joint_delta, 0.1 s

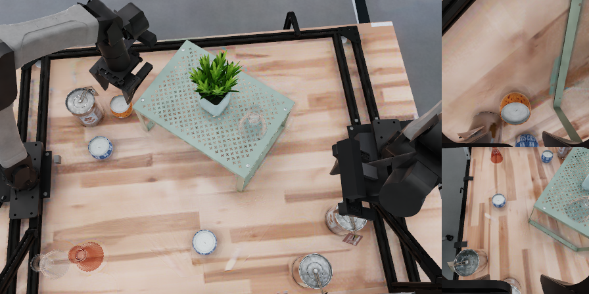R joints 44 61 61 -59 28 39, -118 -257 250, 3 65 -76, 100 -5 -1, 74. L joints 41 112 84 -64 2 -10, 204 229 90, -5 1 -100, -59 -81 2, 74. Camera -267 -17 993, 32 -2 -95, -5 -100 0

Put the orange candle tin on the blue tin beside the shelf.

L499518503498491505500
